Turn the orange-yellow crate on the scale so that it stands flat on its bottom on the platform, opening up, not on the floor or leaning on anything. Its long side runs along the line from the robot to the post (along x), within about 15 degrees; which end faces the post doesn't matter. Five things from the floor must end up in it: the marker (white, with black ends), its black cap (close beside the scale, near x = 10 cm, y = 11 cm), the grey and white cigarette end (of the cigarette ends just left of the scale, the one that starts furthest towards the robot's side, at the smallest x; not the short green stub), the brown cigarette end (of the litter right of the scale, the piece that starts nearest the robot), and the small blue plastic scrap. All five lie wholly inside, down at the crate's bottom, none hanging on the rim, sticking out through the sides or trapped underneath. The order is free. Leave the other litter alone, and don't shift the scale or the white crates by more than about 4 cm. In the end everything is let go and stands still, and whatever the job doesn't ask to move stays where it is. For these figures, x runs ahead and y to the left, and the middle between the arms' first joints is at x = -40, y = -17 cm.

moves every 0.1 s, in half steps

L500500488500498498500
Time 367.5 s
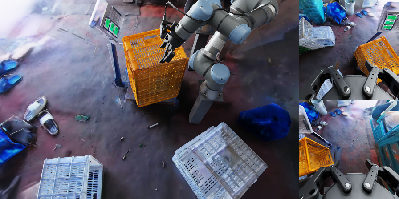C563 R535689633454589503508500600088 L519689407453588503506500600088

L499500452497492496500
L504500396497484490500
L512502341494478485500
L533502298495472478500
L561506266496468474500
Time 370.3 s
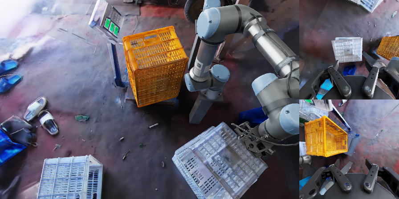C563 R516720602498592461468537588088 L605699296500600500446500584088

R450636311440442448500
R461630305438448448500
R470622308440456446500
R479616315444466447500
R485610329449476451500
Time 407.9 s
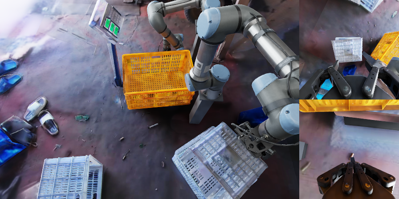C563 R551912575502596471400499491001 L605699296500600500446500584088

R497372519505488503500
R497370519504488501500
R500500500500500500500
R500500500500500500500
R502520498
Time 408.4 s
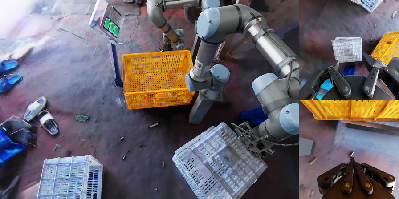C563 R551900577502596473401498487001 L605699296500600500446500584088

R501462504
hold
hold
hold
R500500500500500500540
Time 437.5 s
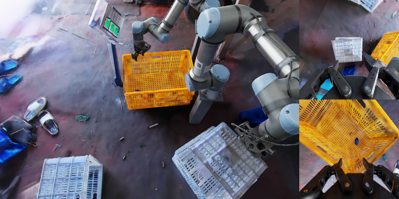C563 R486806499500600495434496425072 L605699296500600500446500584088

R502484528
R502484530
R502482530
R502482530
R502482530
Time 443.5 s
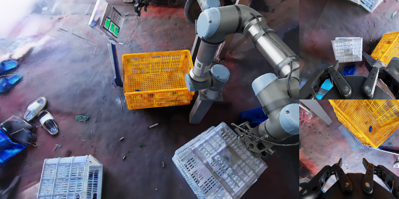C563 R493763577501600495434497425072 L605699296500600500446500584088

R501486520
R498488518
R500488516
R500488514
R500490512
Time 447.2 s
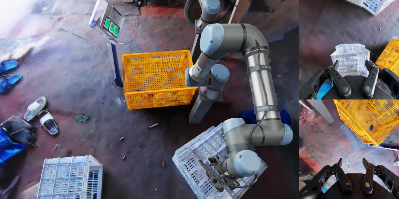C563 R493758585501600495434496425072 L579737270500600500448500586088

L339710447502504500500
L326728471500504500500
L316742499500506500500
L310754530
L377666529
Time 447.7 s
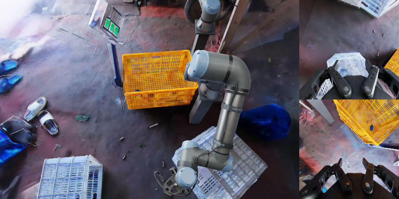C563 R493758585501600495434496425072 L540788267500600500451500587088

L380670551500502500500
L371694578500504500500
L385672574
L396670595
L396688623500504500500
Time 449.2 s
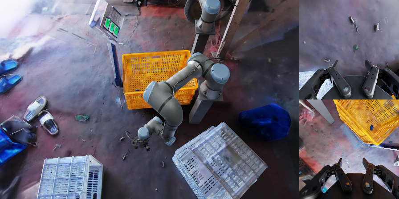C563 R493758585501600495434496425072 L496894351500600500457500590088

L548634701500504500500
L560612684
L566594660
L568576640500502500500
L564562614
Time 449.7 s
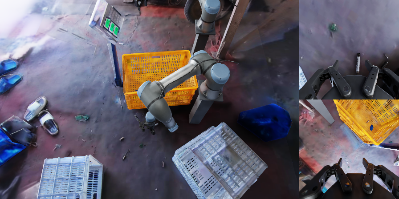C563 R493758585501600495434496425072 L509917389500600500459500591088

L557546591
L545532564500502498500
L528518541
L514508516
L505502505
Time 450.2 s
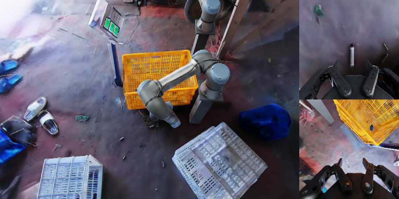C563 R493758585501600495434496425072 L516922400500600500460500592088

hold
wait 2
L500524502
L499566504
L499584504
L501556504
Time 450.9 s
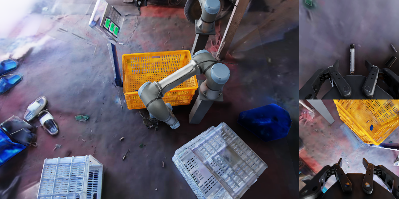C563 R493758585501600495434496425072 L516932400500600500460500592088

L500518502
hold
hold
hold
L498500500500500502460
L500500500500500502460
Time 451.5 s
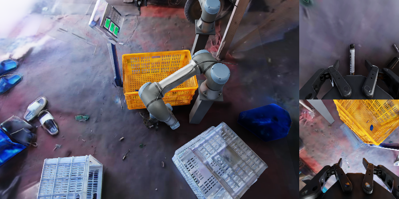C563 R493758585501600495434496425072 L516933400500600500460500592078

L500500500500500500460
L502500500500500500460
L502500500500500500460
L496498499500500502460
L502500500502500500471
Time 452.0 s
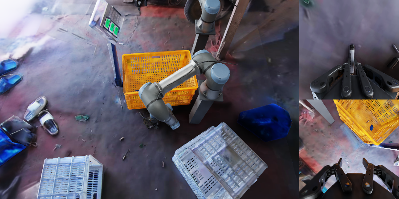C563 R493758585501600495434496425072 L516933400500600500460500592015

L502500502502500498485
L502500502500500500486
L502500500500500500486
hold
hold
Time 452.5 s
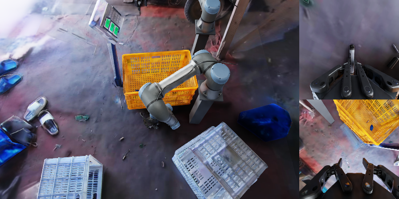C563 R493758585501600495434496425072 L516933400500600500460500592015

hold
hold
L500482500
L500464500498498498490
L498422500498496498490
L496396499498494498490
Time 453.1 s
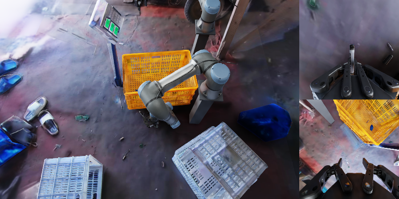C563 R493758585501600495434496425072 L517928401501600500459501591015

L496376499498492500490
L494376497498492500490
L494374499498492500490
L496374499498492498490
L498374498498492498490
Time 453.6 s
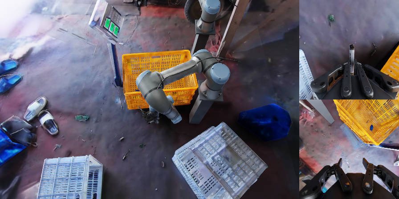C563 R493758585501600495434496425072 L517897401502600499453502588015

L496374499498492498490
L496374499498494500490
L496374499498494500490
L498374498498492500490
L496374499498492498490
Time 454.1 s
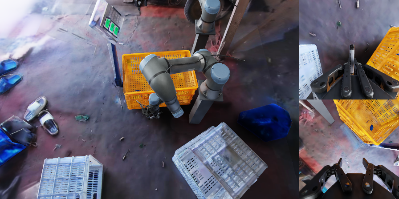C563 R493758585501600495434496425072 L516871400503600498449503586015

L496374501498492498490
L494374503498494498490
L489376512498492500490
L484378518498492500490
L478380529498490500490
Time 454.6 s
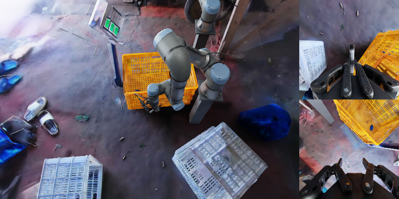C563 R493758585501600495434496425072 L515841403505600497443505582015

L475382536498490498490
L466390547497484496490
L461396554495482497490
L452404563495478497490
L451408569495478497490
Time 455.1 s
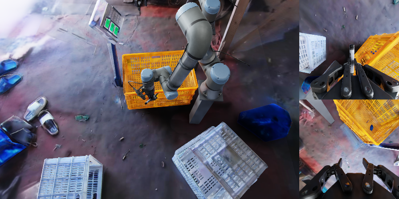C563 R493758585501600495434496425072 L507817415509600496433509573015

L444416576495476497490
L444418580495478497490
L443424583495478497490
L445424582495478497490
L454442565498482498490
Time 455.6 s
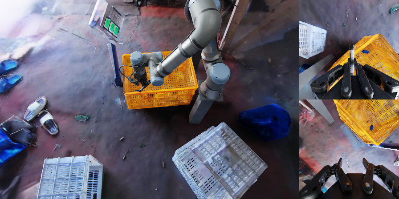C563 R493758585501600495434496425072 L496800433514599495421514560015

L466456547498488498490
L483478523
L489488512
hold
L496498501
L496498501
hold
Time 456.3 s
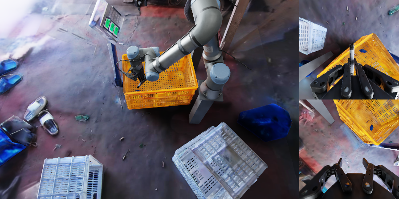C563 R493758585501600495434496425072 L493796437515599495419515557015

hold
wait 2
L499510508
L495538535
L494580575
L500626619
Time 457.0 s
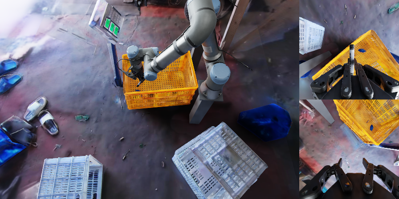C563 R493758585501600495434496425072 L491805445514599495419515557015

L517664651502500502490
L542694674
L578714685
L614728684
L586648615
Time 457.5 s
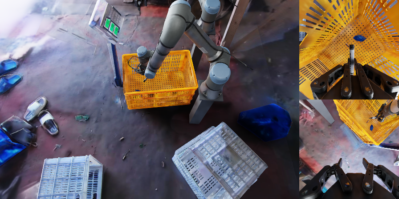C563 R493758585501600495434496425072 L506849484513599495419513557015

L607648602
L634656597
L625640584
L627624559
L636622548500498498490
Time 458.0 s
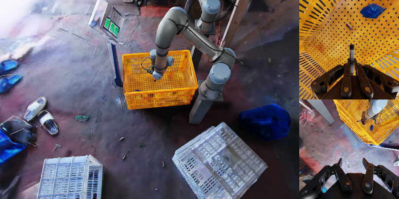C563 R493758585501600495434496425072 L531878502513599496419513557015

L675650551
L637610526
L588568510
L541530502
L514508500
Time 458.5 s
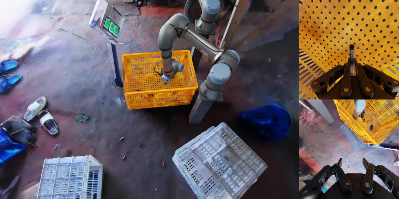C563 R493758585501600495434496425072 L554897507514599495419514556015

L504502497
L504502497
L504502497
L504502497
L504502497
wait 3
L500496500500500498527
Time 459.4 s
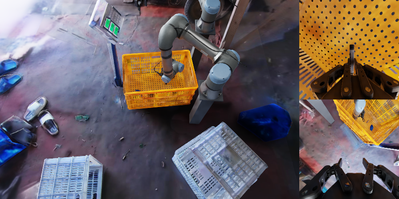C563 R493758585501600495434496425072 L554897507514599495419514556015

L500494500500500498527
L500474500500500498529
L496456503502498500517
L496416503506494499509
L496392503510492501500
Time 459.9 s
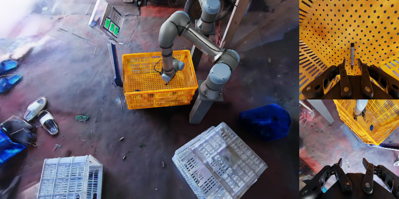C563 R493758585501600495434496425072 L555888506516599497418514555045

L496370501512490500507
L494368501512492500500
L490368489512490498507
L489370481512490498500
L485374466512488498506
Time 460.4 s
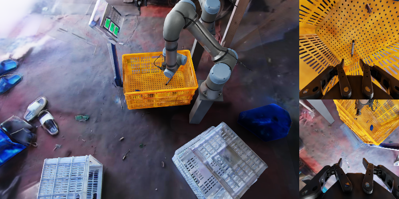C563 R493758585501600495434496425072 L553859504516598508414510550054

L482378458514488500500
L476386441518486500500
L473392433520484497500
L467402420522482497500
L466410414522482497500
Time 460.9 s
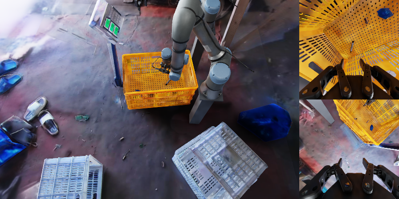C563 R493758585501600495434496425072 L548834489516596524408506540056

L463418406522482499500
L463422404522482499500
L460424402522482497500
L462424400522482497500
L460422401522482497500
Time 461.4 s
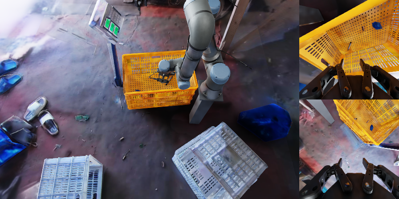C563 R493758585501600495434496425072 L540817467514590542404502527056

L462424400522480499500
L460424401522482499500
L460424401520482499500
L460424401520482497500
L462424402520482497500
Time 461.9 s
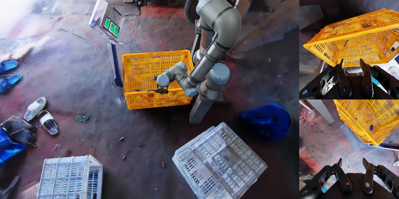C563 R493758585501600495434496425072 L532800445508581558401501513056

L467440422516486500500
L476456443512490500500
L488480473506494499500
L494490487
hold
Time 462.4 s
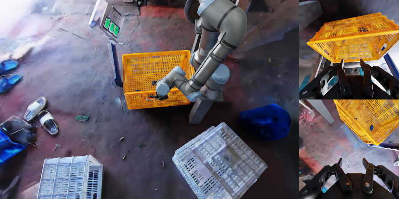C563 R493758585501600495434496425072 L528793436505576565400501507056

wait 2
L495500497
L484508490
L469520482
L454536472
L443550465
L432566459
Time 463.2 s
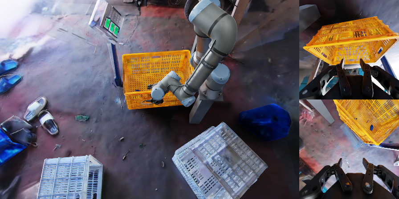C563 R493758585501600495434496425072 L521798431505576564400501506056

L423584456
L419604455
L417624457
L422644462
L427662470
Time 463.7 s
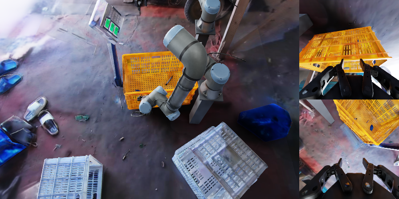C563 R493758585501600495434496425072 L501826420505576564400501506056

L438678478
L450690487
L467700498
L483706508
L498704518
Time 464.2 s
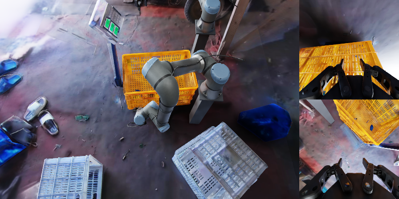C563 R493758585501600495434496425072 L492869418505576564400501506056

L512698527
L525686535500500502500
L536672540
L542652543
L544630540
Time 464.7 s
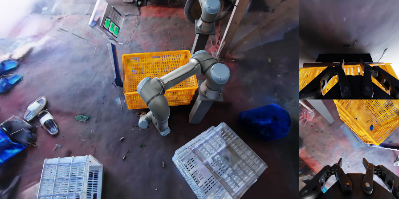C563 R493758585501600495434496425072 L498909425504577564400500506056

L541604537
L534578528
L521548519
L509522509
L505506505
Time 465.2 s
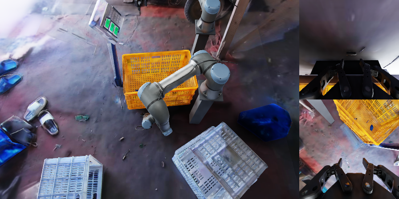C563 R493758585501600495434496425072 L503922430504576564400500506056

L503500504
L503500504
L505500503
L504502501
L502502502
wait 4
L500520514
L503560540
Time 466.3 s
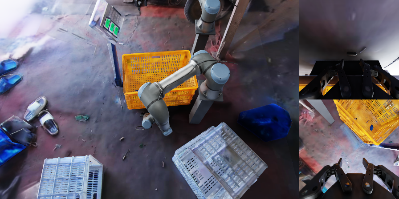C563 R493758585501600495434496425072 L503924431504576564400500506056

L505576550
L505552534
L501514510
hold
hold
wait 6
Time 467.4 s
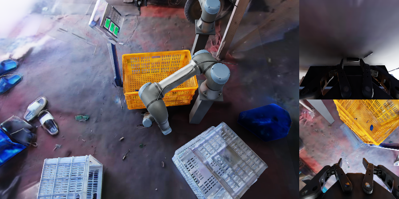C563 R493758585501600495434496425072 L504932437504576564400500506056

L498500498500502500476
L498500498500502500476
L500500498500500500478
L500500500500500500492
L500500500500500500492
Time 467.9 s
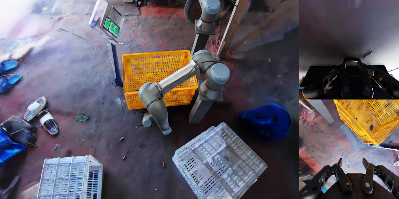C563 R493758585501600495434496425072 L504932437504576564400500507041

L500502502500500498492
hold
hold
hold
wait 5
L500484488498502500490
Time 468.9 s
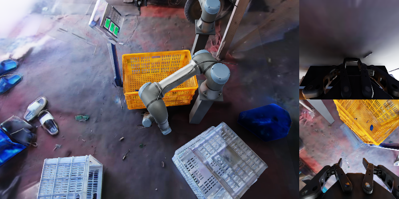C563 R493758585501600495434496425072 L504932437505577564400500507041

L499468478
L498432456494504503490
L496410442492504503490
L496390428488504504490
L494390426490504501490
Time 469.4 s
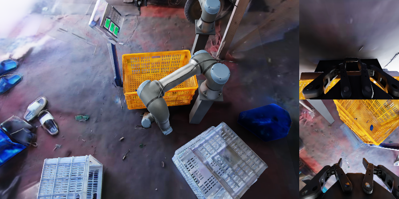C563 R493758585501600495434496425072 L503915425505580560400499510041

L496388428490504501490
L496388430490506503490
L498384438490504503490
L496382444490504503490
L499376460488506502490
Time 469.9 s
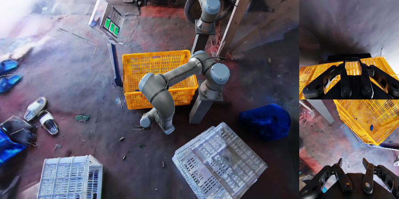C563 R493758585501600495434496425072 L502889411505585553401498513041

L500374472486506502490
L501372492482508504490
L501372504480510505490
L503372522476512505490
L502374530476512505490
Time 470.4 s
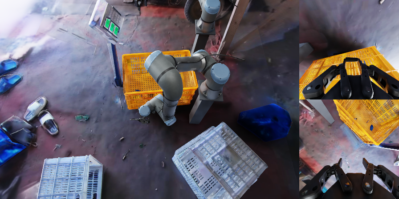C563 R493758585501600495434496425072 L502860411506592539402497521041

L504378546475512506490
L503380550475512507490
L506382556475512506490
L506384556475512507490
L504384556475512506490
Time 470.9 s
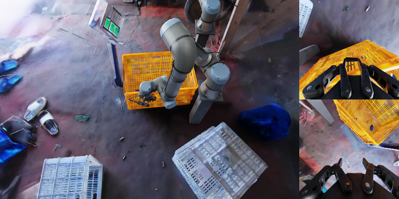C563 R493758585501600495434496425072 L503832422504598520405497530041

L506384556475512506490
L506384556476512505490
L506384556476512505490
L504410544480508505490
L502434532486506504490
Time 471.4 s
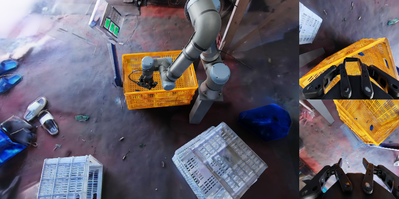C563 R493758585501600495434496425072 L503808434501600502408500538041

L502470514494504501490
L501486506
hold
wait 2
L495506505
L478520517
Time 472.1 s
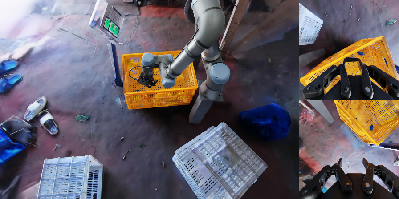C563 R493758585501600495434496425072 L503806436500600500408500540041

L455542539
L434570564
L423596587
L422624610
L431650631
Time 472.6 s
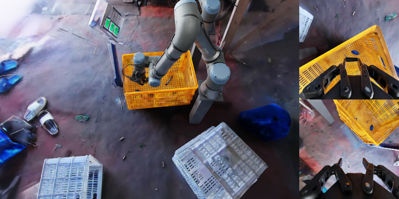C563 R493758585501600495434496425072 L488826453500600500408500540041

L447676647
L469694656
L495706658
L521708651
L543700637500498500490
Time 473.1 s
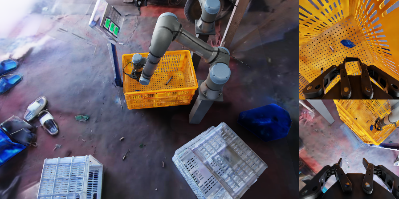C563 R493758585501600495434496425072 L483865485500600500408500540041

L558682617
L563656592
L555620565
L538576539
L519534518
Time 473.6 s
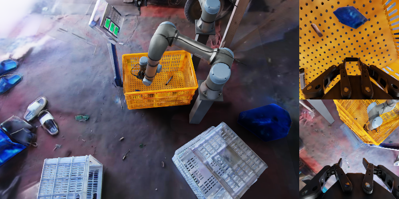C563 R493758585501600495434496425072 L495898505500600500408500539041

L506510503
hold
hold
hold
L502498498500500500514
L502496500500500500512
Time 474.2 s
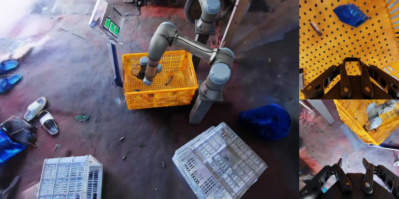C563 R493758585501600495434496425072 L496898505500600500408500539046

L502478500500502498513
L498458500502504498500
L498420500505510493500
L498398500507514491500
L498378500507516491507
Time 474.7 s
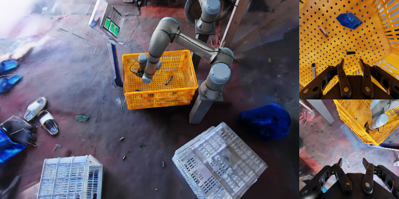C563 R493758585501600495434496425072 L496884505505600503411503545054

L498376498507516491507
L496376488507516491509
L496376482507518491500
L498380468509518491505
L497382462509520489500
